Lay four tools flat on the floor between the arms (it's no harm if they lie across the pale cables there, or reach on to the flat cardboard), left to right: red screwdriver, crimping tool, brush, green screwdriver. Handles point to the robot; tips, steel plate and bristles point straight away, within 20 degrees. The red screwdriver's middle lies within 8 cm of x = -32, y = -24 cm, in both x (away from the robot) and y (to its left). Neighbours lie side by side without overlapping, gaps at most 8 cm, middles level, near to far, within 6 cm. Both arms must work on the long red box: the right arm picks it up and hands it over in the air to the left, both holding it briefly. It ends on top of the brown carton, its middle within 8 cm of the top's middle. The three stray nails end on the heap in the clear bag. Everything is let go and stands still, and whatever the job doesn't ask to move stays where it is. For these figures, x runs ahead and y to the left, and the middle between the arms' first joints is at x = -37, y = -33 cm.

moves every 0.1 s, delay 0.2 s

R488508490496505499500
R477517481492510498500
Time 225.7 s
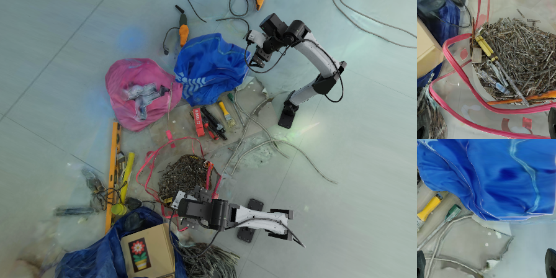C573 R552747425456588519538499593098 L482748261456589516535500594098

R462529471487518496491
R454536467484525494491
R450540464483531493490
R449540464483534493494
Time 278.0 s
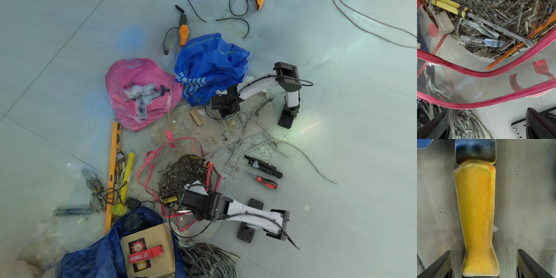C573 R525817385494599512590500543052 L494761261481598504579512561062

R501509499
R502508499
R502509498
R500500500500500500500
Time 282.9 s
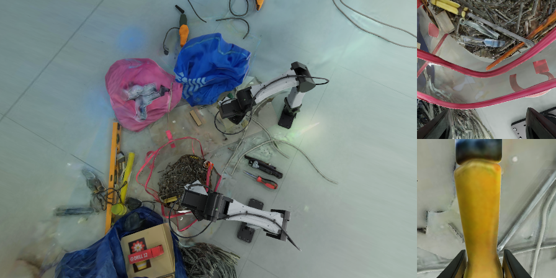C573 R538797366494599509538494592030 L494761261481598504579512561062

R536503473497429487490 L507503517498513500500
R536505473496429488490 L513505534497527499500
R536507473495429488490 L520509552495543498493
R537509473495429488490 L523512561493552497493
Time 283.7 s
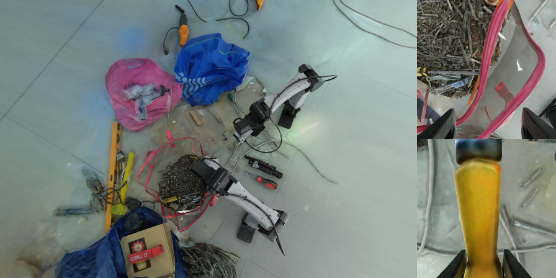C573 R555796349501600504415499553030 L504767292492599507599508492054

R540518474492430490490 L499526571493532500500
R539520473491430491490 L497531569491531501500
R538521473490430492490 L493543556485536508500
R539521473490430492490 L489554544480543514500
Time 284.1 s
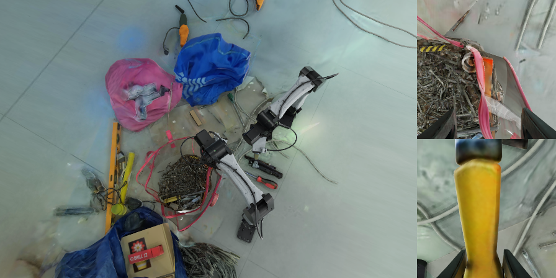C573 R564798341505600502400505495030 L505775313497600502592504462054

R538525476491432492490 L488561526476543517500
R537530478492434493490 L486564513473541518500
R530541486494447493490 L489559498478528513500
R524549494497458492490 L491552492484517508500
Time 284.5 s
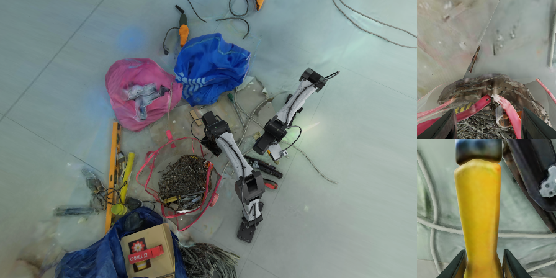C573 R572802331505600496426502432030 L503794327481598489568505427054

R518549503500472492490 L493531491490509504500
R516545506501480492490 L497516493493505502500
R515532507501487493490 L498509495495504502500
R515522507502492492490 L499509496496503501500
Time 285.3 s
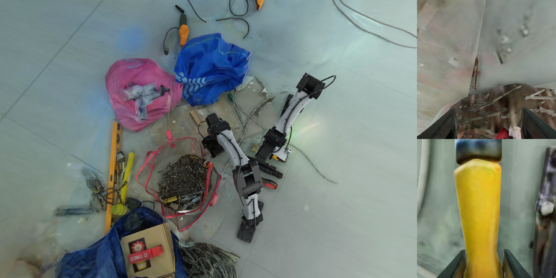C573 R575816328507600496457499410030 L501805327473595482558501418054

R514514506502498493490 L500507496496502500500
R513514506502498493490 L500507496496502501500
R513514506502498493490 L500507497497502501500
R513514506502498493490 L500507496496502500500
R513514506502498493490 L501507496496502500500
R513514506502498493490 L501507496496502500500
R513514506502498493490 L501507497497502500500
R511511505501499494490 L500507497497502500500
R507505502500499496490 L501507496496502500500
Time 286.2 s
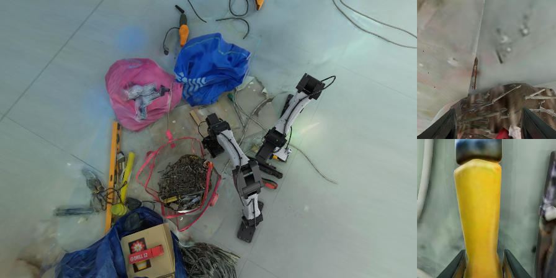C573 R576818329510599497458502409030 L501805327473595482558501418054

R504502500 L501507496496502500500
R503502500 L501507496497502500500
R503502500 L500507497497501500500
R503502500 L501507496496501500500
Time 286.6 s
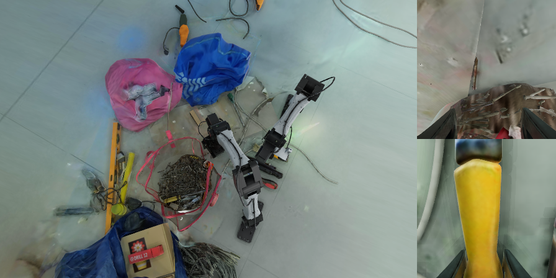C573 R577819329512599498459503409030 L501805327473595482557501418054

R503502500 L501508496496502500500
R503502500 L500507497497502500500
R503502501 L500507497497501500500
R503501500 L501507496497501500500
R502501500 L501507496497501500500
R502501500 L501507496496501500500
R502501500 L500510495496501501500
R502501500 L499513495495501502500
R502501500 L499515494494501502500
R502501500 L499517494494500502500
R502501500 L499518494494500503500
R502501500 L499517494494500503500
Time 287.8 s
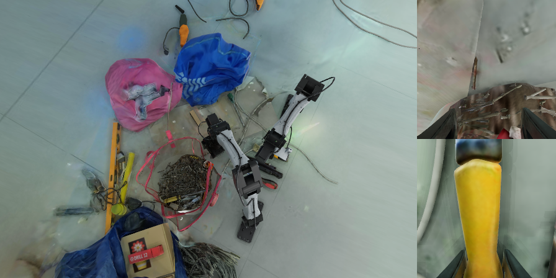C573 R577819329512599498459503409030 L501806326472594481557500418054

R502501500 L499517493494500503500
R502501500 L499517494494500503500
R502501500 L500517494494500503500
R502501500 L500517494494499503500
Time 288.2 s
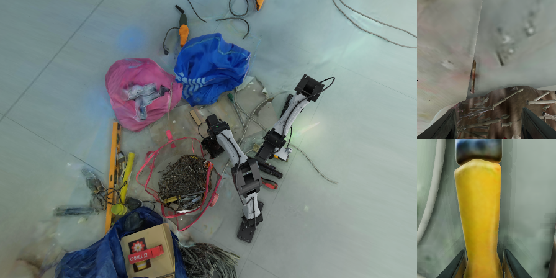C573 R577819329512599498459503409030 L500809325470593478558499418054

R502501500 L499518493494499503500
L499517493494499503500
R502500501 L499517493494499503500
L499517493494500504500
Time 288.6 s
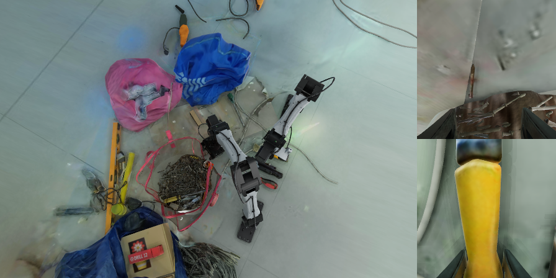C573 R578819329512599498459503409030 L499811325468592476558499419054

L500517493494500503500
L500517493494500503500
L500517493494500503500
L500516493494500503500
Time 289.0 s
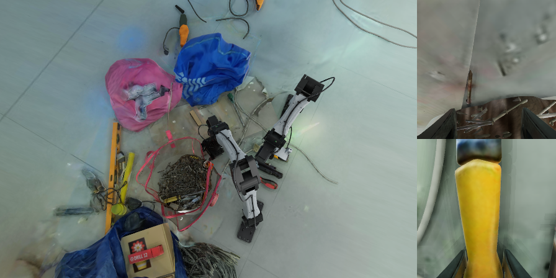C573 R578819329513599497459503409030 L499814324466590473559498419054

L500517493495500503500
L500517494495500503500
L501517493495500502500
L501517494495500502500
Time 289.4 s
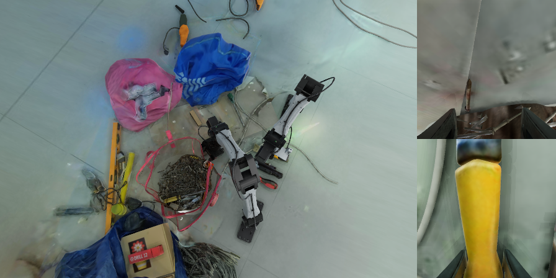C573 R578819329513599497459503409030 L498817324465589472560498420054

L501517494495500502500
L502517494496500502500
L502517494496500501500
L503518494496500501500
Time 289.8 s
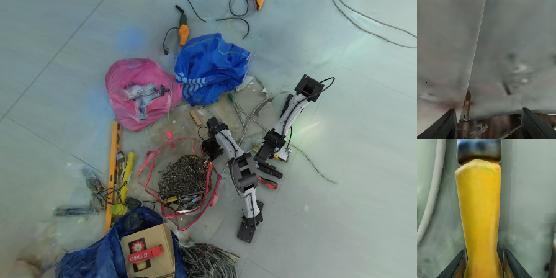C573 R578819329513599497459503409030 L498819324464589471560498420054

L500500500500500500500
L500500500
hold
hold
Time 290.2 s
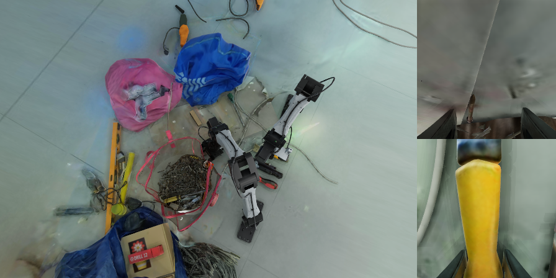C573 R578819329513599497459503409030 L497819324462588472560500420054

L500504502
L500507502
L500507501500500500460
L501506500500500500460
L501506499499500500478
L501506498499500499495
L501506498
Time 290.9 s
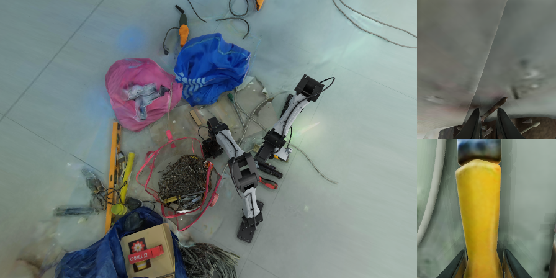C573 R578819329513599497459503409030 L497819325462588472560501420013

L501506498
L501506498
L501506498
L501506498499500500490
L501506498499500500490
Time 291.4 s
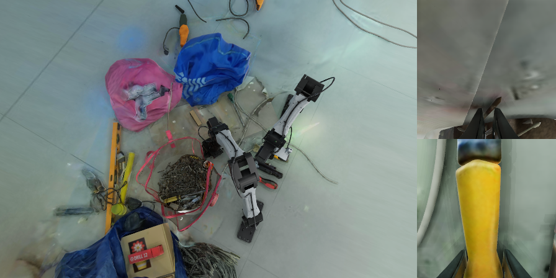C573 R578820329513599497459503409030 L497819325462588473560501420010

L502506496
L502506496
L501506496
L502487499
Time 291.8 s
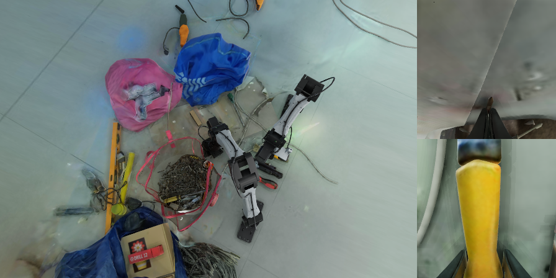C573 R578820329513599497459503409030 L497819325462588473560502420003

L504468502
L505450513
L505441525503500502498
L503458523505500503498
L502481515504500502498
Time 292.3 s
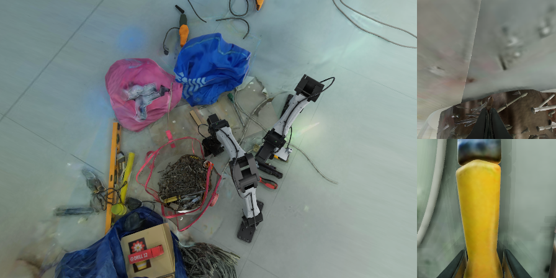C573 R578820329513599497460503409030 L498806326464588469560496420003

L502498503
hold
L501500502
L501500502
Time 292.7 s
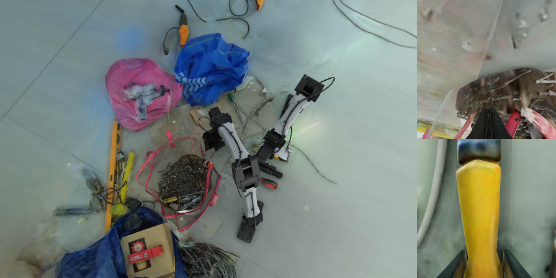C573 R578820329513599497460503409030 L499802330462588472559500420003

L501500502
L501500502
L501500502
hold
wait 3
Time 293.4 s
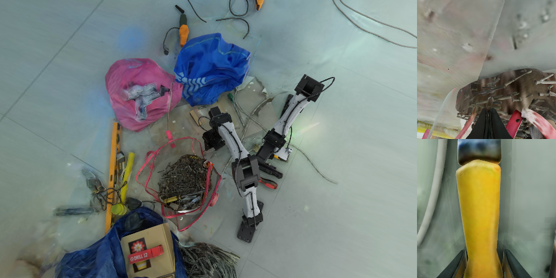C573 R578820329513599497460503409030 L499802330462588472560500420003

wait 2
R499500499500500500522 L500482499
R499500499500500500522 L500464499501499499498
R499500499500500500518 L504448497515496489498
L508442493527492478498
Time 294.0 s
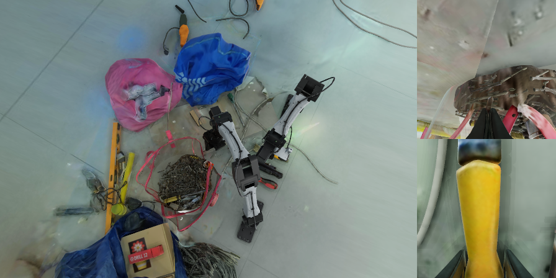C573 R578820329514599497460503409050 L499797329463588470560497420003

R497491498497500503500 L498447472531488472498
R496481497495500505500 L483450458533486471498
R495472496492500507500 L471471448522490479498
R495468495491500508500 L467493446512495485498
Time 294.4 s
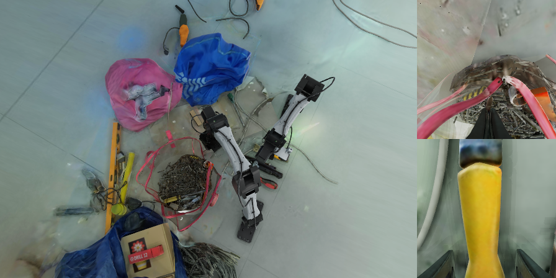C573 R578818329513599495459501409050 L496780322485598491571505430003

R494460499494503505500 L465510449504498490498
R494453503498507503500 L462515449502499494498
R482459511500526501500 L464525457503501499498
R469467520501544502500 L469537463503502502498
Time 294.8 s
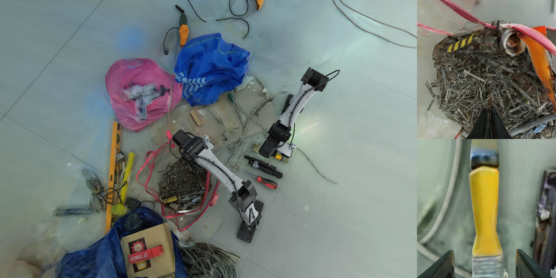C573 R579806331511599492456497410050 L480781303497600499580502440003

R466480532504557500500 L482545473503503503498
R466486535506562500500 L490545479503503504498
R466488538507565501500 L494543483503503505498
R467490541508566501500 L495543484503503505498
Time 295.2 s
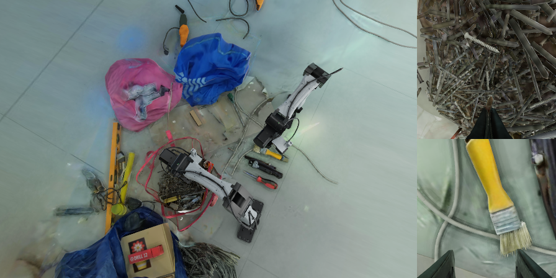C573 R572801341510599491421503439050 L472797296494600501580506440003

R468491543508566502495 L496536484502502504498
R468492544509567502495 L497529485502502503498
R469493546509567503495 L499516488
R469492546509567503500 L500508491
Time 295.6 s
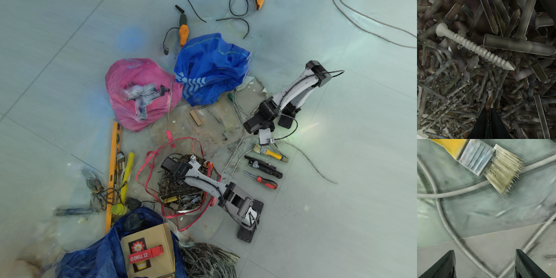C573 R564800355507600494400507502046 L469811294489599504579511439003

R468491546509567504500 L500507491
R467490546508567505500 L500507491
R464490546508567507500 L500507491
R465491547508567507500 L500507491
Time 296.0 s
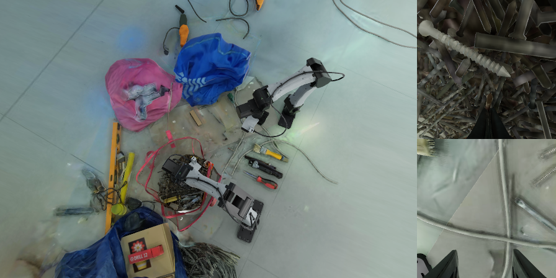C573 R556799371505600498430505571044 L470811294488599505578513439003

R465491548508567507495 L500506491
R464490549508567508495 L500506491
R463490550508567509500 L500506491
R463490550508567510500 L500506491
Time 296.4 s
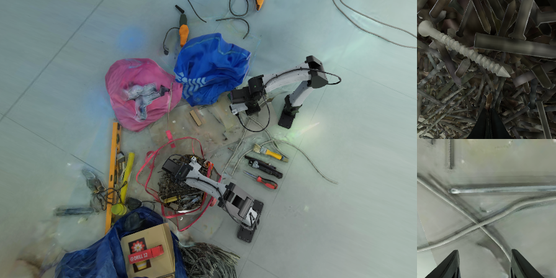C573 R550798383503600501482500598040 L470811294488599505578513438003

R465493548508568510500 L500506491
R468496546507568511500 L500506491
R475505536506567511500 L500506491
R481511528505565510500 L500506491
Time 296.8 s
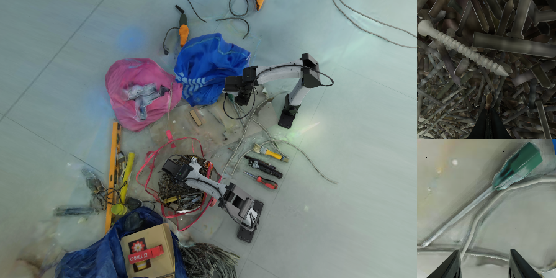C573 R542798395499600505546496589040 L470811294487599506577514438003

R488514518504556508500 L500506491
R495518514503549505500 L500506491
R499513511503533503500 L500506491
R499507511504521501500 L500506491
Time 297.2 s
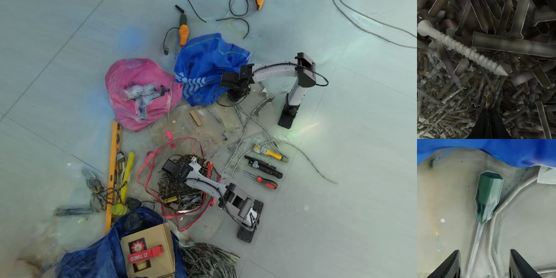C573 R537802399494600508586501551040 L470811294487599506577514438003

R498502511504512501500 L500506491
R498501511505507501500 L500506491
R497501511505505500500 L500506491
R498501511505504500500 L500506491
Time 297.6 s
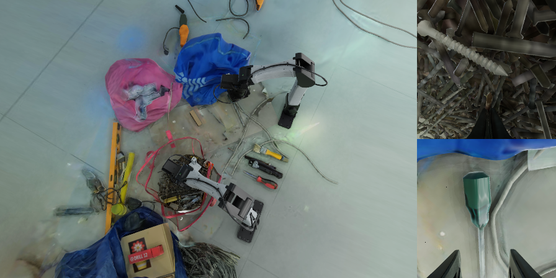C573 R537804399495600508593502537040 L470811294487599506577514438003

R497501511505503500500 L500506491
R497500510505503500500 L500506491
R497500510505502500500 L500506491
R497500510505502500500 L500506491
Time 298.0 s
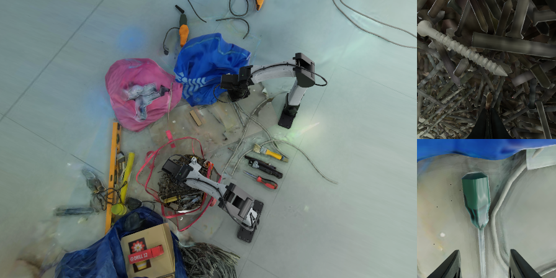C573 R537804399495600508593502536040 L470811294487599506577514438003

R497500511505502500500 L500506491
R497500510505502500500 L500506491
R497500510505502501500 L500506491
R497500511505502500500 L500506491
R497500510505502500500 L500506491
R497500510505502500500 L500506491
R497500510505502500500 L500506491
R497500510505502500500 L500506491
R497500510505502500500 L500506491
R497499509504502501500 L500506491
R497498507503502501500 L500506491
R497498505 L500506491
R497498503 L500506491
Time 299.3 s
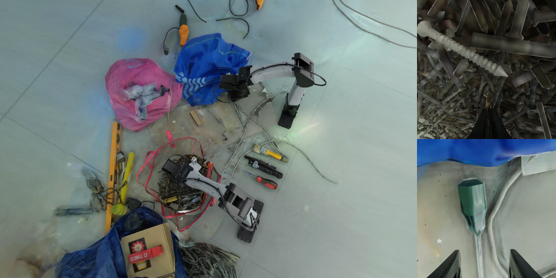C573 R537805401496599511594500535040 L470811294487599507577514438003

R497498502 L500506491
R497498502 L500506491
R496501501500499501500 L500506491
R495504500 L500506491
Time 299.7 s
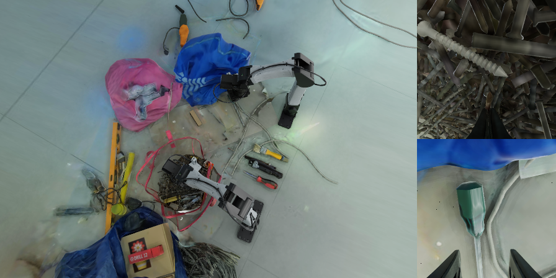C573 R537805401496599512594500534040 L470811294487599507577514438003

R496505499500498501500 L500506491
R498506498500497500500 L500506491
R500508497500496499500 L500506491
R502509497500496499500 L500505491
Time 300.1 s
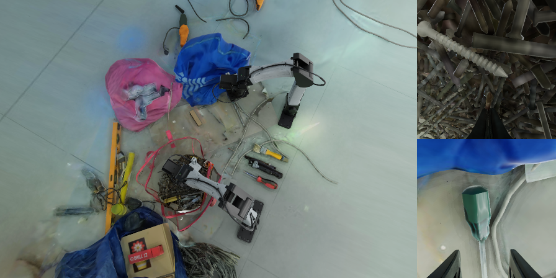C573 R535805402494599512594502534040 L470811294487599507577514438003

R503511496500495498500 L500505491
R504512495500494497500 L500505491
R504512494500494497500 L500505491
R504512494500495497500 L500505491
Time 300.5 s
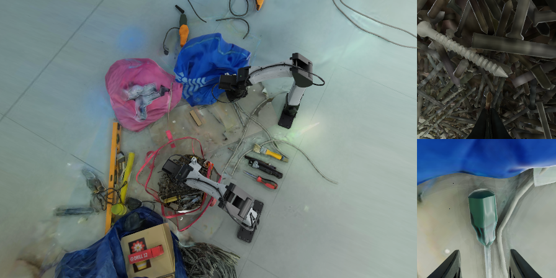C573 R534807402493599512594502535040 L470811294487599507577514438003

R504512494500495497500 L500505491
R505512494500495497500 L500505492
R505512494499494497500 L500506492
R505513494499494498500 L500505492
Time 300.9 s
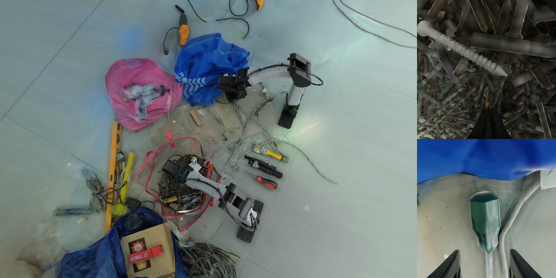C573 R534810402493599512593502536040 L470811294488599507577514438003

R505512494499495498500 L500505492
R506513493499496497500 L500505492
R506513494499496497500 L500505492
R506512494499496497500 L500505492
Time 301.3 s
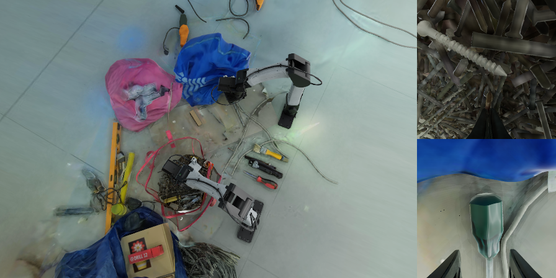C573 R533812402493599512593502538040 L470811294488599507577514438003

R506512493499496497500 L500505492
R505513493499496498500 L500505492
R506513493499496498500 L500505492
R507513493499496497500 L500505492
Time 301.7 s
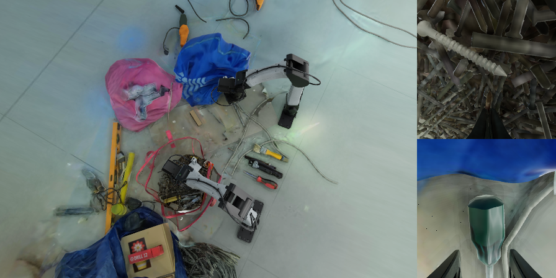C573 R533814402493599512593502538040 L470811294488599507577514438003

R506513493499496497500 L500505492
R506512494499496498500 L500505492
R506512494499496498500 L500505492
R506512493499496498500 L500505492
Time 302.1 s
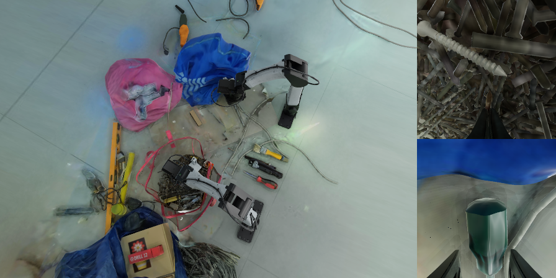C573 R533817402493599512593502538040 L470811294488599508577514438003

R506512493499496497500 L500505492
R507513493499496497500 L500505492
R507515493499496497500 L500505492
R500500500500500500500 L500505492
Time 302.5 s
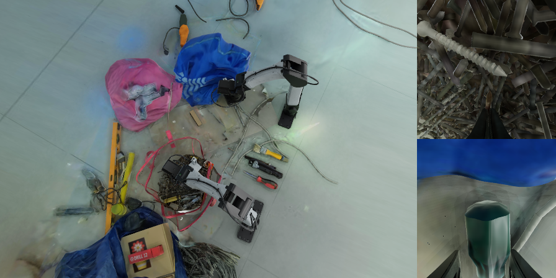C573 R533818402492599513592502538040 L470811294488599508577514438003

L500505492
R500499499 L500505492
L500505492
R499499498 L500505492
R499498498 L500505492
R499498498500499500461 L500505491
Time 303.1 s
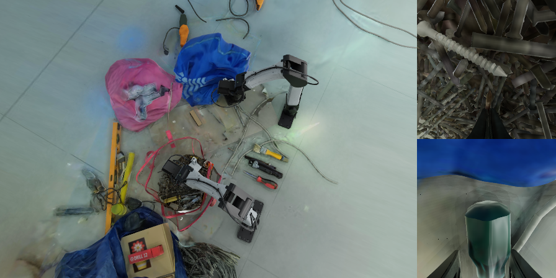C573 R533818402492599513592502538040 L470811294488599508577514438003

R499498498500499500461 L501504494
R497498497499499501477 L501502498
R497498497499499501477
R497498497499499501477
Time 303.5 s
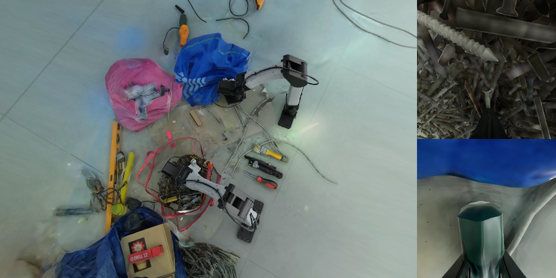C573 R534818402493599514592501538025 L469812292487599506578514439000

R497482497
R497466497
R494450497499499503490
R490439497499499506490
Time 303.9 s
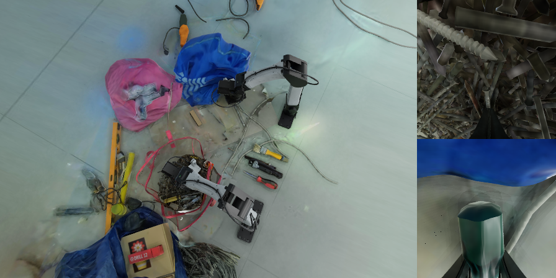C573 R535816402497599513592498538025 L469812292487599506578513439000

R489452498500499508490
R490471497500499507490
R497487497499499504490
R499491497
